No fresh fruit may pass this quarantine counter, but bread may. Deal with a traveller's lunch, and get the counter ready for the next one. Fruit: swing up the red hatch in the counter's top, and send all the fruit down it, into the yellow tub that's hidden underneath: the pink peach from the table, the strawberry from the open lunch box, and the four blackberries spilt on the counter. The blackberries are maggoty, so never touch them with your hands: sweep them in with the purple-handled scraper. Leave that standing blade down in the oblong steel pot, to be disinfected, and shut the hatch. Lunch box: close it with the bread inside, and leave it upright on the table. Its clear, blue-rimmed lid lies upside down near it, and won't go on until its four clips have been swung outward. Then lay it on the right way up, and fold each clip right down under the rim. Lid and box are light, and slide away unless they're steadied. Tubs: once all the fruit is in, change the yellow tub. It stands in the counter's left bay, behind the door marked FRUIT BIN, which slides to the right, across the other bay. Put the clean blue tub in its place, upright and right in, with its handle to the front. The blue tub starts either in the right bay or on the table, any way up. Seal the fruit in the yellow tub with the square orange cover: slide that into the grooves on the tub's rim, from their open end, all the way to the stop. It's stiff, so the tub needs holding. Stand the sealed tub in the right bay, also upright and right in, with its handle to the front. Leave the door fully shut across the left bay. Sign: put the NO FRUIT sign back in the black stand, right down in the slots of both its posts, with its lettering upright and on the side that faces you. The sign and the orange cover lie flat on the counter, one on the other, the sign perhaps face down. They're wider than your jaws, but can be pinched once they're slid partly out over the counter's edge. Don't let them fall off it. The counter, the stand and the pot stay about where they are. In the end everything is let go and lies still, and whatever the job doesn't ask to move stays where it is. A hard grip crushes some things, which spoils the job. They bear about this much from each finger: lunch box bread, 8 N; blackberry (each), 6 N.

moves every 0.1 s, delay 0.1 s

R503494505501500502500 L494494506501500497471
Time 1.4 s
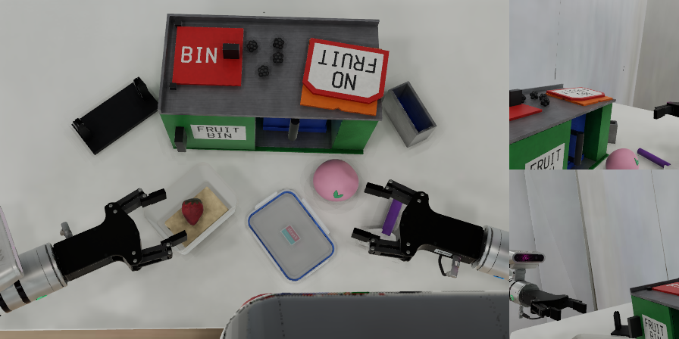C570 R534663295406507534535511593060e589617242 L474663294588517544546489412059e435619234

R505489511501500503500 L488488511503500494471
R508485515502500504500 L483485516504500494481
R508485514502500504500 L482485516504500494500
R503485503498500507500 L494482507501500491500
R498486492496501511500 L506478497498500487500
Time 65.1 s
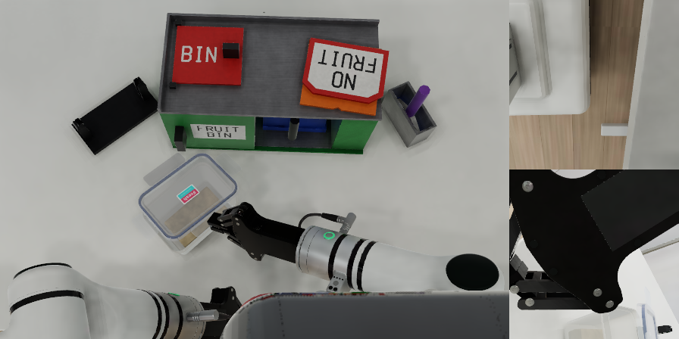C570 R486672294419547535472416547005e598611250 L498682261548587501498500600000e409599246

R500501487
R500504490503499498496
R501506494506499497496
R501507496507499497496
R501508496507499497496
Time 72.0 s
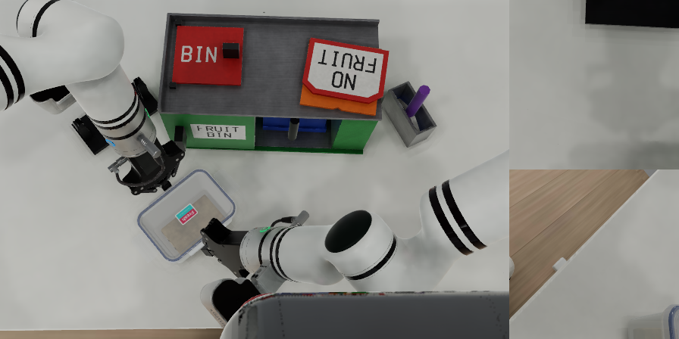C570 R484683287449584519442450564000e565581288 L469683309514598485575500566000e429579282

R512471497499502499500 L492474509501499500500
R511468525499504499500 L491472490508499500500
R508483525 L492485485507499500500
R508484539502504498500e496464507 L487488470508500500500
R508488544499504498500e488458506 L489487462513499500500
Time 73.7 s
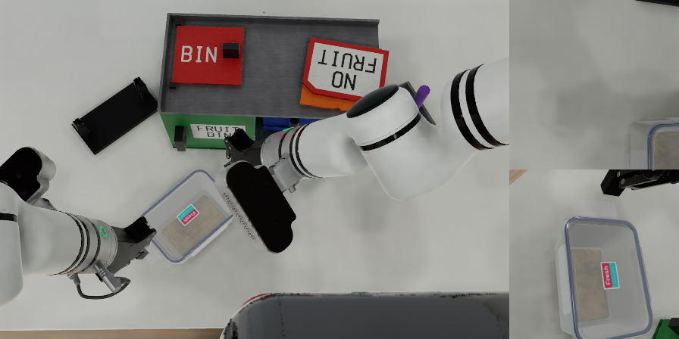C570 R491673313455586523448454572000e561560292 L463674284516598514573479565000e403573262

R500516498 L501515499
R499516499 L502516500
R498516498 L502517500
R497512496 L503512501
R497509494 L504508502
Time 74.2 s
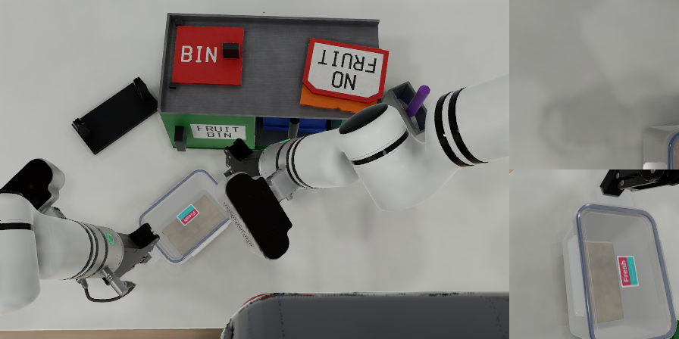C570 R491680313455586523448454572000e560567291 L463681284515598514573479565000e404578261

R495505493 L506504504
R493503491 L508502506
R492501492 L509500507
R492501491 L508499507
R493500491 L508499507
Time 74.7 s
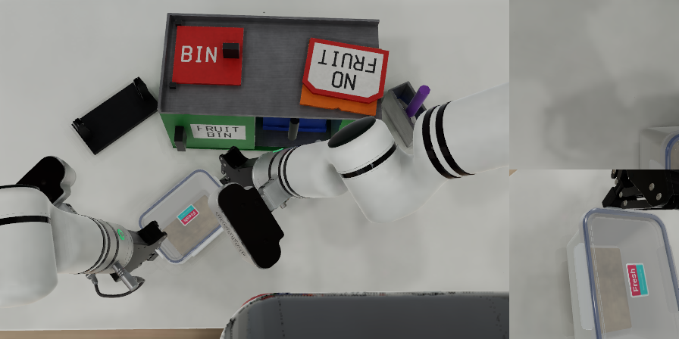C570 R489682311456587523448454572000e559570291 L465683286515598513573480565000e406581263

R492499491 L508499508
R492499490 L508498507
R492499490 L507497506
R492499490 L507497506
R492499490499499502500 L507497506
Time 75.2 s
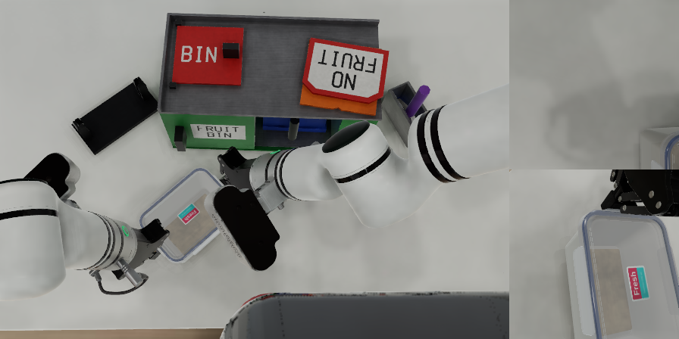C570 R489682312457587525448454572000e559570290 L465684286514598512573482566000e407581264

R493499490499499502500 L507497506
R494500489498498502500 L507497506
R493500489497498502500e496498500 L507497506
R493499490497498502500 L507497506
R492498490498498502500 L507497506
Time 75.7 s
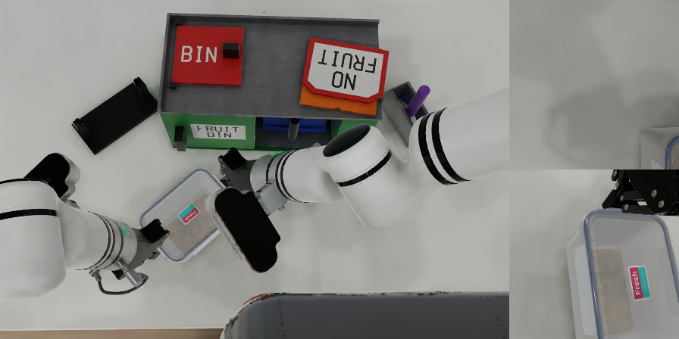C570 R489683312457587525448454572000e559571290 L465684286514598512573482566000e407581264

R492498490 L507497506
R488499489 L503497504
R485499488498499502500 L499497501
R479498485498499502500 L496497500
R476498484498499502500 L495497500
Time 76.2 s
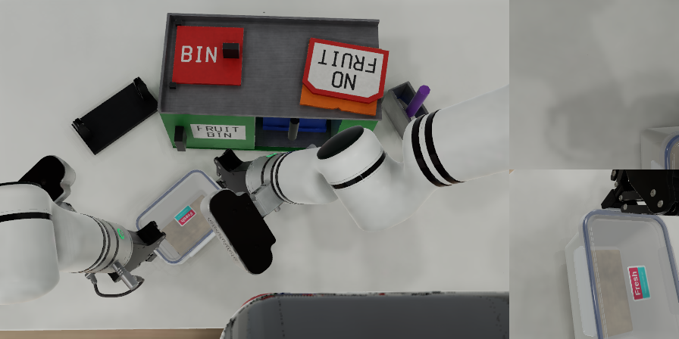C570 R487683311457587525449453572000e557571290 L463684285514598512573482566000e406580263

R474499482498498502500 L491497498
R474499481498498502500 L488497497502500498500
R473499480498498502500 L486498497502500498500
R474499480498498502500 L485498496502500498500
R474499480497498502500 L484497496
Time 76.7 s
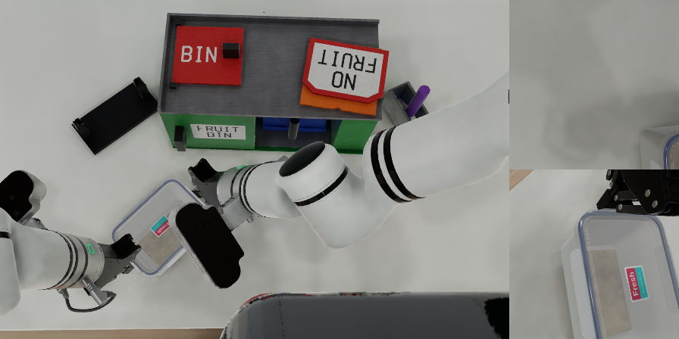C570 R478683307457586526449453572000e549572288 L455684281514598512573482566000e400577257

R475499481497499502500e477497492 L483497495
R475499482 L483497495
R475499482 L483498494
R477499483 L483498494
R478499483 L482498494
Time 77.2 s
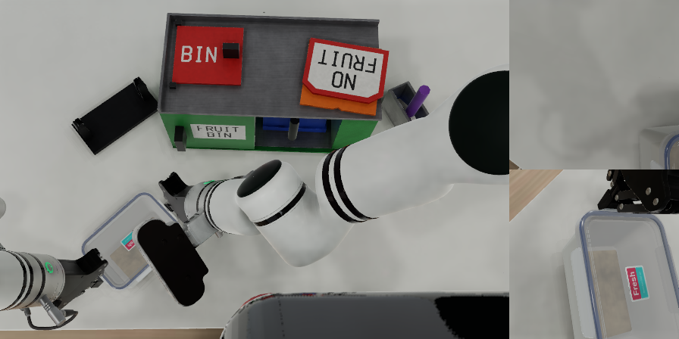C570 R469682302456586525449453572000e540571284 L445683276515598513573481566000e395571249

R485499487 L490498498
R492500491 L497499502
R496499495 L503499503
R496499494 L503499503
R496499494 L503498503
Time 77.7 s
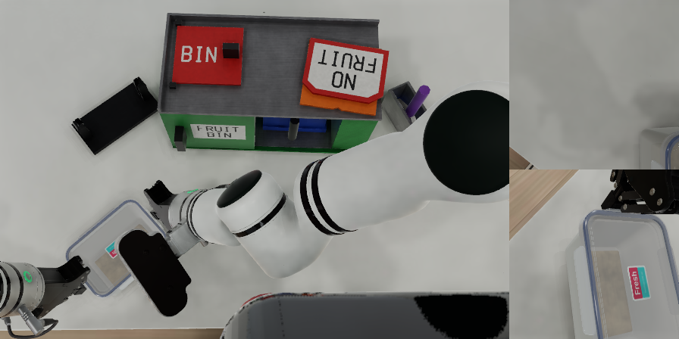C570 R465682300456586524449453572000e537571282 L441683274515598513573481566000e393567246

R496500494 L503498503
R497500494 L504499503
R497500495 L504499503
R497500495 L504499503
R503494500499499500540 L498496497
R510489507499499500540 L491493492
R517473515500509503532 L490486492
R523461523501519504513 L490481493
R532463533501525506500 L493488496
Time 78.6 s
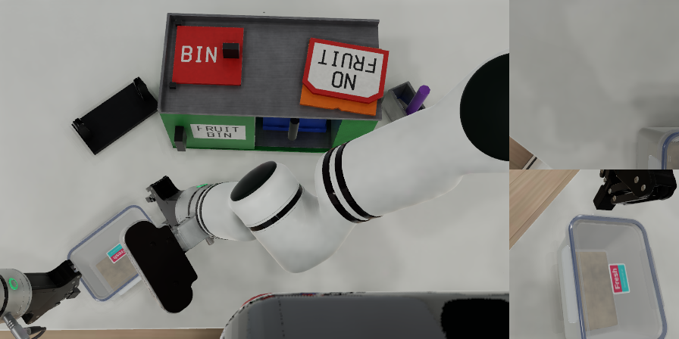C570 R468675300454586525456454577038e543567286 L440679272517598514573478565000e392563243

R540471537500531507500 L494496498
R545479537499532508500e539502510 L496500499
R544482535498531509500 L496500499
R544485537496532508500 L496501499
R544486536495532508500 L496501499
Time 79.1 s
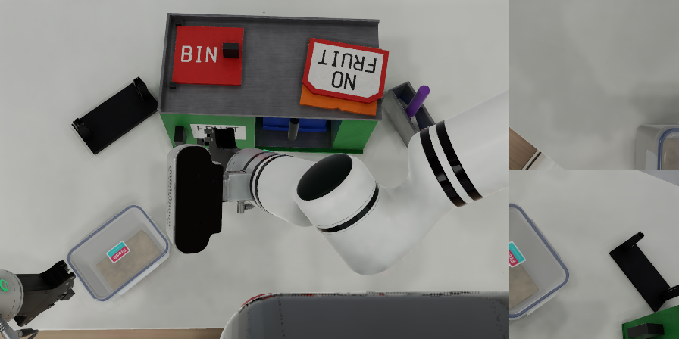C570 R485662315460581543509456589039e561566291 L439677272517598514573478565000e392559243

R544487535494532508500 L497501498
R543488534494532507500 L498500499
R542488534494533506500
R541488534494533506500
R541489535495533505500e507490501
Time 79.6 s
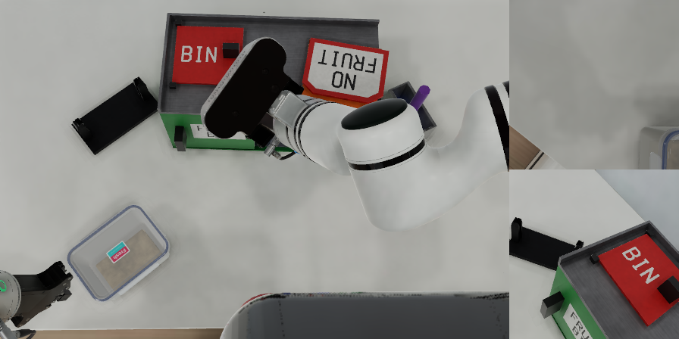C570 R503655330475582552562473573039e572566292 L438677272516598514573479565000e392559243

R542490535495533505500e503490501
R539490535495533506500
R540491535495533506500
R541497533494532507500
R541500532493532509500
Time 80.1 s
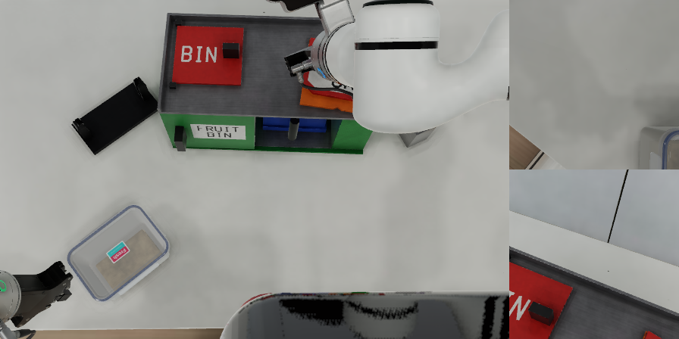C570 R521651347494585552595489529039e573564292 L438677272516598514573479565000e392559243

R536507525492530508500
R528511518492528506500
R516513508494521502500
R508510503496514500500
R502506499497507499500
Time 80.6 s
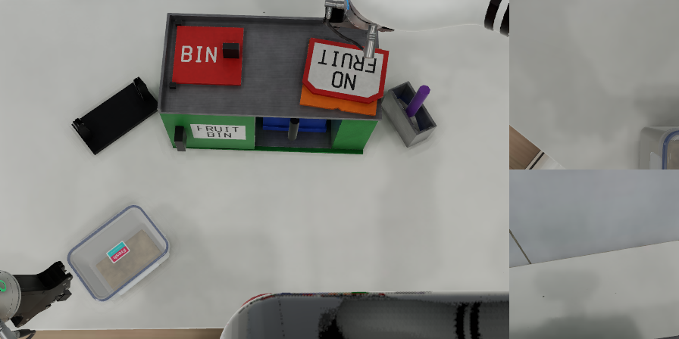C570 R534654357506591542599501484039e570566292 L438677272516598514573479565000e392559243

R503502499
R503500498
R504500499
R505499500
R505499501
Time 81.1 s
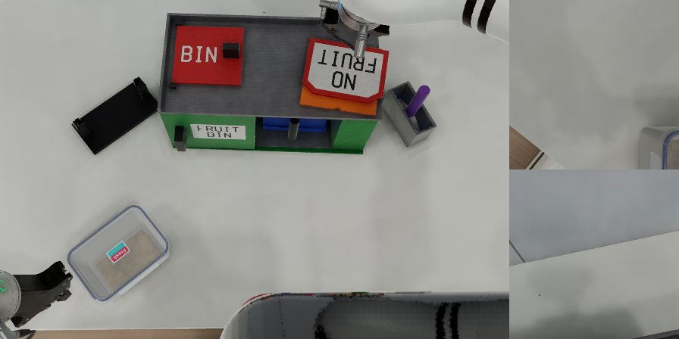C570 R533655357508591540598500480039e566567292 L438677272516598514573479565000e392559243

R503500500
hold
hold
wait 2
R499504494
R498508487
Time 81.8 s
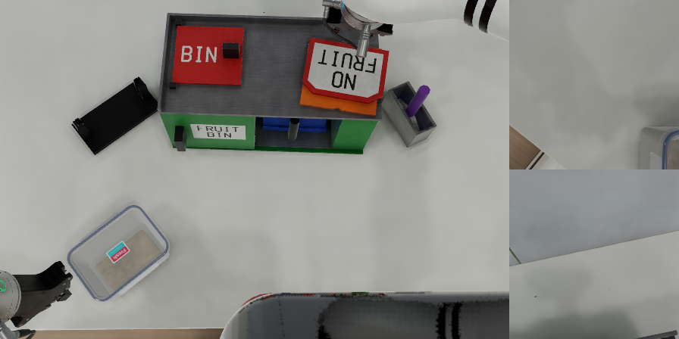C570 R534655357509591540598500479039e566567292 L438677272516598514573479565000e392559243

R499507490
R501502497
hold
hold
hold
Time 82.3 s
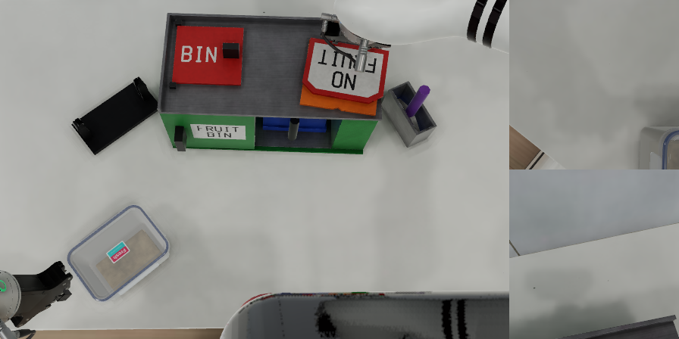C570 R534657354509591540598499480039e568568292 L438677272516598514573479565000e392559243

R499502500
R499503500
R499504500
R499505500500500501500
R499505500
R499505500
R500500500
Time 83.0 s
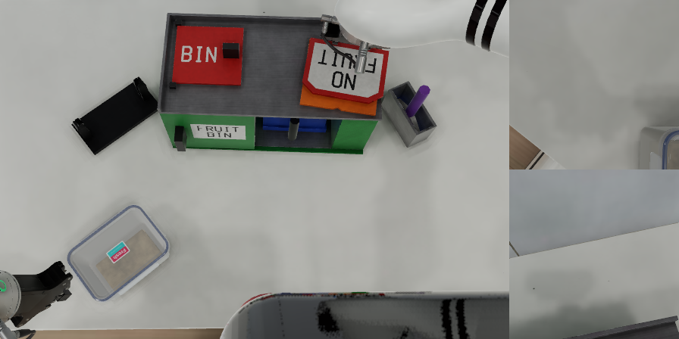C570 R534658354509591540598500479039e568569291 L438677272516598514573479565000e392559243

R500500500
hold
hold
hold
hold
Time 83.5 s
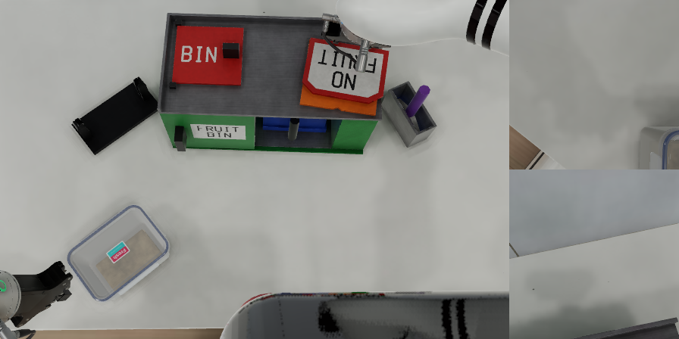C570 R534658354508591540598500479039e568569291 L438677272516598514573479565000e392559243

R498499498
R497498497
R499499504
R501499513
R500501510
R497504502
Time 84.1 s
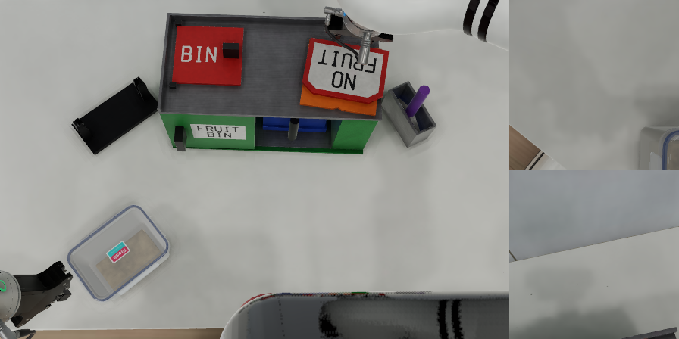C570 R535658357509591540598500479039e567569291 L438677272516598514573479565000e392559243

R497504498
R499502497
R497501490
R497500485
R498499482
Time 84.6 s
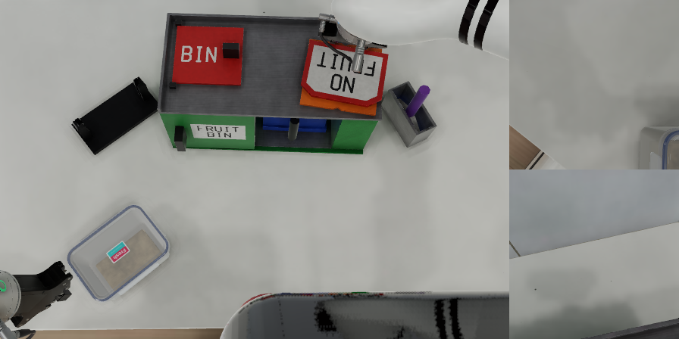C570 R533660354508592539598501479039e567569291 L438677272516598514573479565000e392559243

R498499483
R499499486
R499499489
R500499492
R499500493
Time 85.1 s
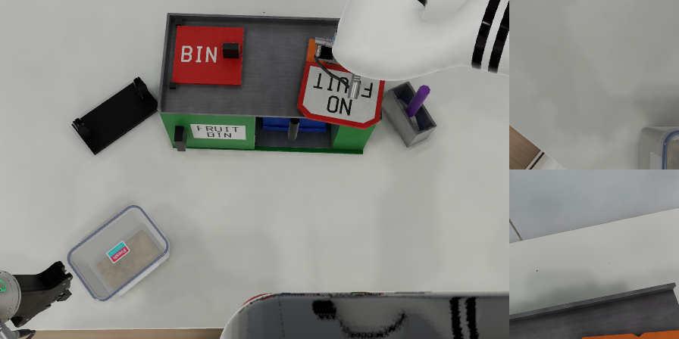C570 R532659346508592539598500479039e570569291 L438677272516598514573479565000e392559243

R500500496
hold
hold
hold
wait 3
R501499502501500500478
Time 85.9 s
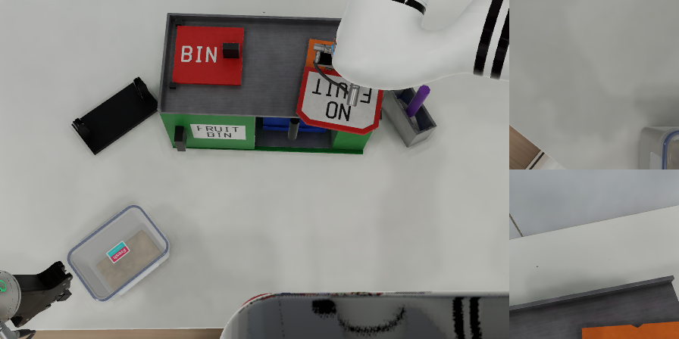C570 R531659345508592540598500479039e571568291 L438677272516598514573479565000e392559243

R501498504501500500478
R501488503501500505484
R500478501502500511500
R506479495504501521500
R511485489506502529500
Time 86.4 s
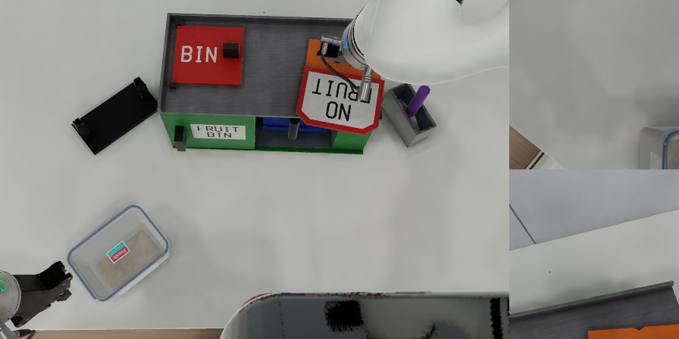C570 R530654345497591542597513480017e581567289 L438677272516598514573479565000e392559243

R521491480506503531500
R523492475507503531500
R522498469509503531500
R522502467509504530500
R519508463508504531500
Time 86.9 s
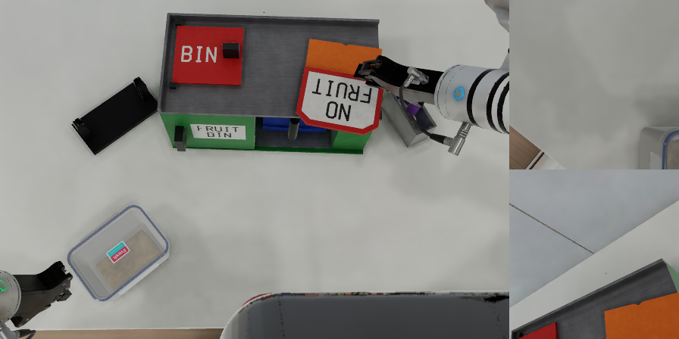C570 R536649333451568554574565485017e617576264 L438677272516598514573479565000e392559243

R516509466508505532500
R513517468506506532500
R508518472507506532500
R498518484509505530500e464556481
R488518493509505529500e445564497
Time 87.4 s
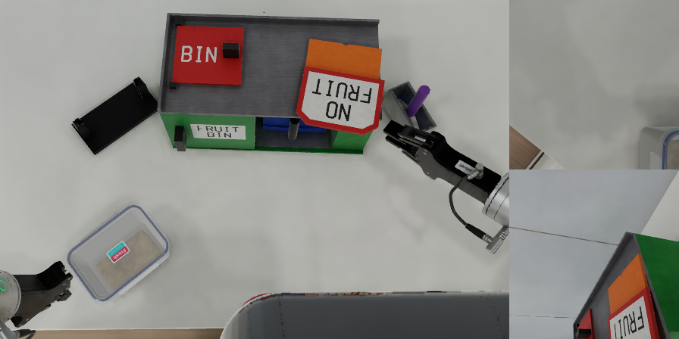C570 R543656319430526566528596492017e621593236 L438677272516598514573479565000e392559243

R481511498507503522500
R480503503505502516500
R488497505503501509500
R493498502501500503500
R498498501
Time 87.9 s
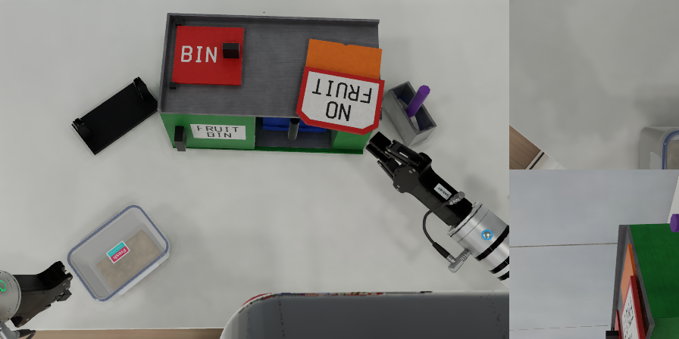C570 R538660318429500571500600499017e602612238 L438677272516598514573479565000e392559243

hold
hold
R495499506
R490499510
R488498510
R490499508
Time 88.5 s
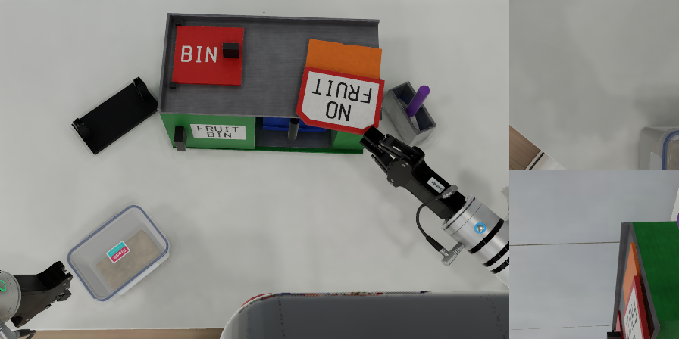C570 R536660320429501571500600500017e601613239 L438677272516598514573479565000e392559243

R492499508
R492500509
R495500506
R498500502
hold
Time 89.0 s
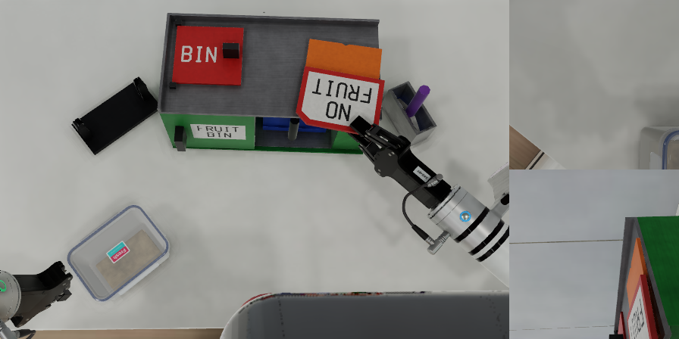C570 R533660323429500571500600500017e599613242 L438677272516598514573479565000e392559243

hold
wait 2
R500499501501501500483 L514494511500498501522
R500499500501501500483 L528488522499495502522
R500500499500500501491 L546487534502496501518
L550490537504496502500
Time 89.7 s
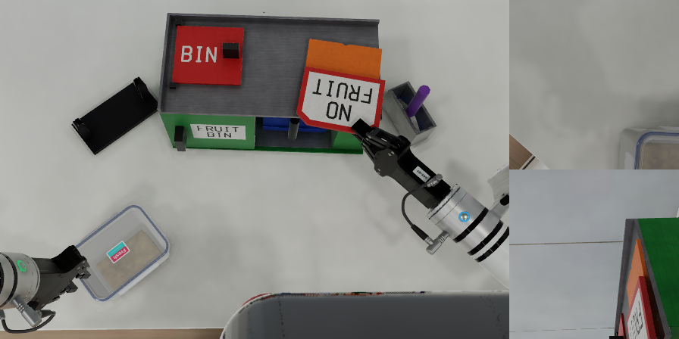C570 R533660324430500571500600500005e599613241 L444674278512598514569481570020e395563250

L555487535505498501500
L556483532506498500500
R500488501492502500496 L555477528505497500500
R500487500491502500496 L534485515e528503529
R508481499487503500496 L533482514502500500500
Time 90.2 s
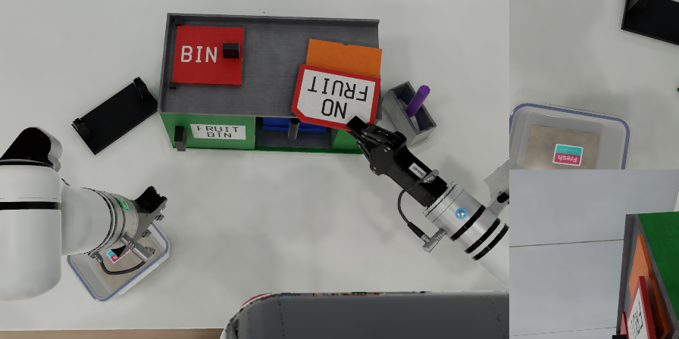C570 R531657324430502571498600495005e603611239 L468666293509597523563477574021e410574271

R510479500475506500496 L537475519501496499500
R509470499468507502496 L551464527502497497500
R512477496466507501496 L546467528498497495500
R511479495466507500496 L547470530495497492500
R513481491465507500496 L542482526492498490500
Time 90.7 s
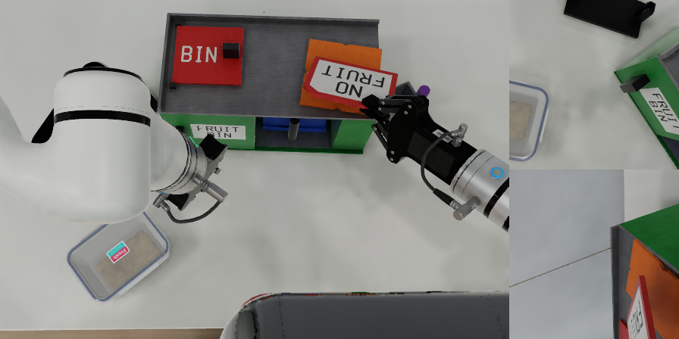C570 R534643324437534570492586450005e619597232 L488652305512597523558475578021e425569283

R514482486465506500496 L539493519491500489500
R515486480466506498496e522453544 L522500509494499494500
R516488476468506496496e519444547 L509500501
R506503478472509490496 L503500498
R492517479474513486496
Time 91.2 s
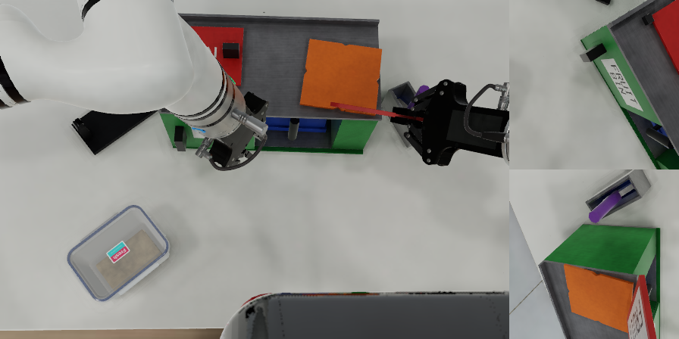C570 R541637315447572544481541411005e623583246 L499649312522597514554476580021e431568286

R465521483482514489496
R446519490490517493496
R433515492498515498496
R430511495503514501496
R443507495504512502496
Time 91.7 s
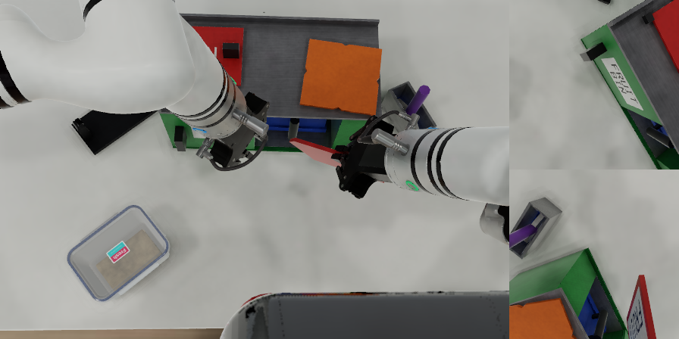C570 R522648308470588538455522413005e599588276 L499649312522597514554476580021e431568286

R455505495504508502496
R477503498502504501496
R491501499
hold
hold
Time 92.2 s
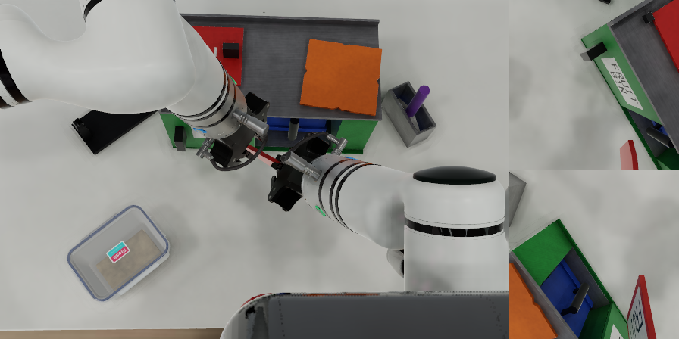C570 R508650306473586544446524419005e579595280 L499649312522597514554476581021e431569286

hold
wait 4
L502509501
L504517502500499499500
L505520501
L504518501
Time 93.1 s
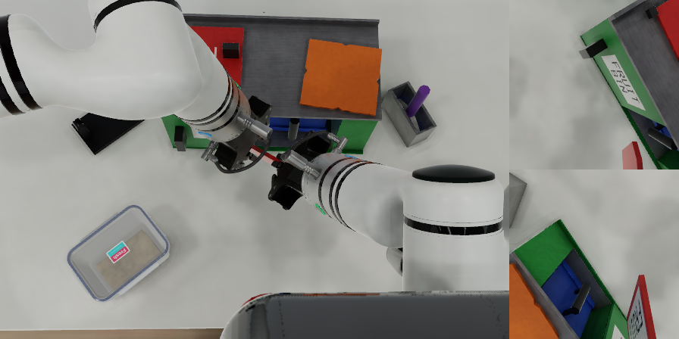C570 R508650307473586544446524419005e579595280 L501653313522596514554476581021e432571286

L502510501
L500503501
hold
hold
hold
L500500500500500500478
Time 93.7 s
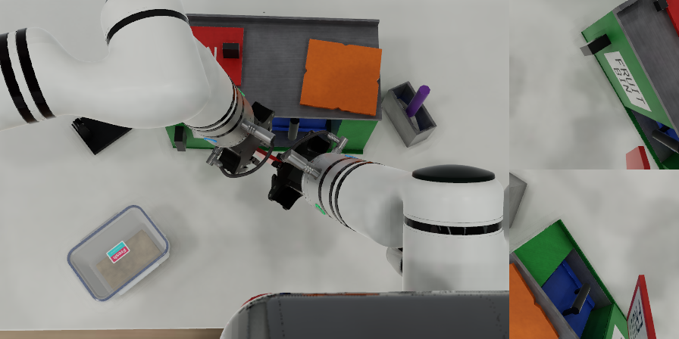C570 R508650307473586544446524420005e579595280 L501656313522596514553476581021e433573285

L500500500500500500478
L500500500500500500488
hold
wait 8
R500500500500500500518
R500500500500500500518
